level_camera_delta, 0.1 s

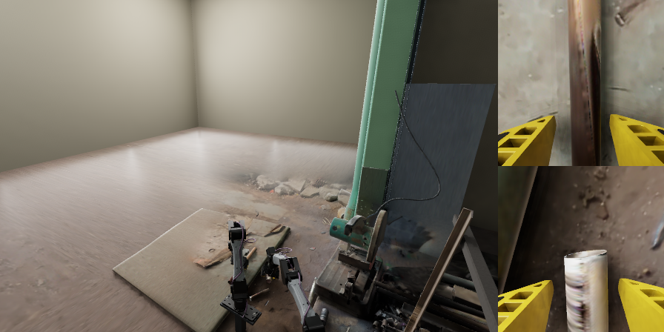R 132 1242 1426, -15 91 40, 98 20 -7, 61. L -54 1189 1459, 18 93 33, 90 -2 -44, 51. Camera 1262, 0 31 95, 100 0 0

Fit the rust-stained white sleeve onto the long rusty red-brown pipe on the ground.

R500499501501500500460 L500500500500500500460
